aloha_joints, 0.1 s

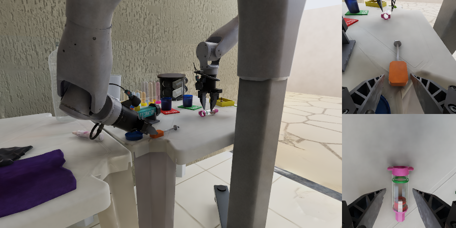R joints -19 -58 -31 -101 57 54 5, 274 -79 33, -1 1 -100, 100 -8 -1, 42. L joints 66 -26 -7 -63 -36 -46 -46, 216 269 15, 3 -82 -57, -100 -4 0, 42. Camera -316 613 254, 75 -61 -27, -63 -78 -1
[1.157, -0.445, -0.118, -1.098, -0.627, -0.809, -0.809, 0.51, -0.331, -1.018, -0.543, -1.764, 0.989, 0.951, 0.084, 0.51]

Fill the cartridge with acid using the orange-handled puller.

[1.163, -0.475, -0.114, -1.101, -0.599, -0.787, -0.774, 0.51, -0.328, -1.065, -0.595, -1.714, 1.018, 0.905, 0.058, 0.51]
